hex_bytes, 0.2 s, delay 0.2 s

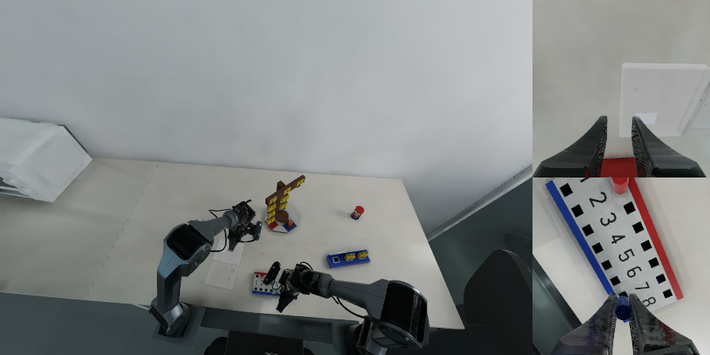R 97 868 169, -9 99 6, 53 0 85, 13. L -118 863 370, -26 96 1, -18 -4 -98, 26. Camera 917, 2 78 63, 100 -2 0

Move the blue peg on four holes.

7E980882780480C7E8FFF800800800800800800BC3
